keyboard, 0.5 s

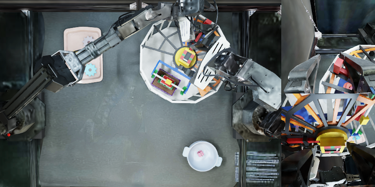R 156 695 95, -40 88 26, -50 2 -87, 61. L 234 699 221, 97 25 4, 5 -1 -100, 41. Camera 897, 1 100 -3, 100 -1 0

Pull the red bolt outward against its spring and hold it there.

L> d1 s1 x1
